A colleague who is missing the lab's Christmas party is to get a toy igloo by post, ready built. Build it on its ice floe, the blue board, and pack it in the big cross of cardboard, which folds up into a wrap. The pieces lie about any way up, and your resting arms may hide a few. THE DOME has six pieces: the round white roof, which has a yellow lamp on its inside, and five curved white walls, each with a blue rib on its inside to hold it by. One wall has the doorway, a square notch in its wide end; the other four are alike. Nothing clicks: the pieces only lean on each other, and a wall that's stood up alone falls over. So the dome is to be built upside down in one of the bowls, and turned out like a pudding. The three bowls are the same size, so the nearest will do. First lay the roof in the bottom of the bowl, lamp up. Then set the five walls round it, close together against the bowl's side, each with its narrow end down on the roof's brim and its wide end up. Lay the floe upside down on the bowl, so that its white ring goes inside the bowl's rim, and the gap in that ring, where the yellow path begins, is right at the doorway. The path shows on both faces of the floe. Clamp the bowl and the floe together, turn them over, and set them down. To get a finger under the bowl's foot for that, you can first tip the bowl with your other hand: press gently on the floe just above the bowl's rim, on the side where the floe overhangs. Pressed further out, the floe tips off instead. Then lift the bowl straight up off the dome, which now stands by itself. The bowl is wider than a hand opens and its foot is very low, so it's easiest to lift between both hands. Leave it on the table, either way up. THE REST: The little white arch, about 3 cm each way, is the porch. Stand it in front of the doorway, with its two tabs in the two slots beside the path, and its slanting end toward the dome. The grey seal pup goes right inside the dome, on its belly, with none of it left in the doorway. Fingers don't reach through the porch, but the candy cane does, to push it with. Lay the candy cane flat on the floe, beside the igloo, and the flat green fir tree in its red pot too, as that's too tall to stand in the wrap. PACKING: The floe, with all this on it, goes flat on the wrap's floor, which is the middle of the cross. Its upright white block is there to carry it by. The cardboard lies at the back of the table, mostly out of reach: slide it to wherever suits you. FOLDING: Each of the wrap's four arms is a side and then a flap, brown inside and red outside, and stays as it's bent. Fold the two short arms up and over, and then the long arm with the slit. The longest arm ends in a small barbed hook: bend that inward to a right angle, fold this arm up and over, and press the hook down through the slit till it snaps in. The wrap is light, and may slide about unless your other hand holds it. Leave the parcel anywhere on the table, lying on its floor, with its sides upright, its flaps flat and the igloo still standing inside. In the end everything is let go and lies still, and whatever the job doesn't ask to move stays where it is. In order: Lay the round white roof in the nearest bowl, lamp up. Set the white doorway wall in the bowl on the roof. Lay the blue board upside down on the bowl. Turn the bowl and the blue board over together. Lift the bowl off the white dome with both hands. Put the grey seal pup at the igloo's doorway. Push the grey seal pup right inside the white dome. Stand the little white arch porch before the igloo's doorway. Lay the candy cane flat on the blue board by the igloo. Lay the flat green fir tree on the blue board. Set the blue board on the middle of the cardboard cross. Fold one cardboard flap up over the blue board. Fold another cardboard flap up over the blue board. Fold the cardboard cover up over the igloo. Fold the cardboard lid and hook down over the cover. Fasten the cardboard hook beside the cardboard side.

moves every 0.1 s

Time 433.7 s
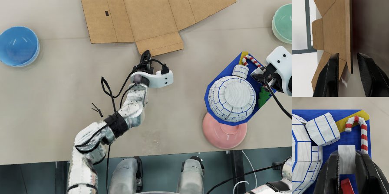C577 R578667305457579544572500570018e586636242 L509697330520540590508590458016e472663258

L499500501500499499476
L499500501500499499491
hold
hold
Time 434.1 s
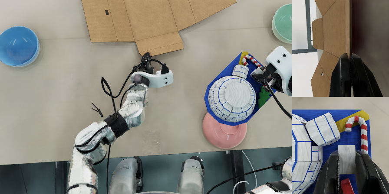C577 R578667305457579544572500570018e586636242 L509697330520540590508590458002e472663258

hold
hold
hold
hold
hold
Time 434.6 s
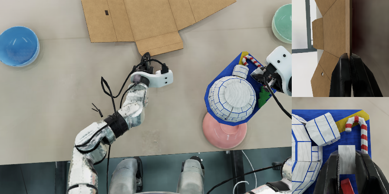C577 R578667305457579544572500570018e586636242 L508697330520540590509590458002e472663258

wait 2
L496500494500502500498
L493500488500504500498
L491500479500507500498
L491501474500509501498
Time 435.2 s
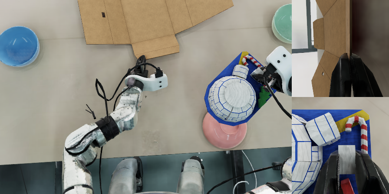C577 R578667305457579544572500570018e586636242 L504696327523539589508590458002e464664256

L489501468501511501498
L488501463501512500498
L494500473500509500498
L495499472500510499498
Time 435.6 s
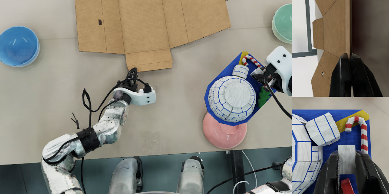C577 R578667305457579544572500570018e586636242 L499696317532539586503591458002e452663250

L491500468500512499498
L489501475500509500498
L493500473500510499498
L491501468500511499498
